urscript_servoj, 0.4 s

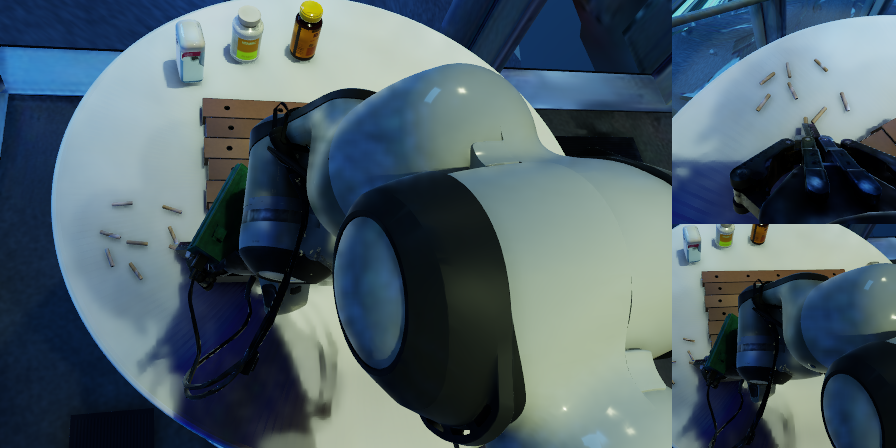R joints -1 32 15 -130 103 149 27, 519 207 15, 29 65 -71, 91 -41 0, 4. Camera 105 192 850, 48 -22 -85, -6 -98 21
servoj([-0.0190, 0.5565, 0.2547, -2.2660, 1.8028, 2.6048, 0.4728])
rq_move(243)

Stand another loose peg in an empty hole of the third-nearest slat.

servoj([0.0325, 0.3651, 0.2524, -2.3336, 1.4939, 2.6951, 0.8669])
rq_move(254)
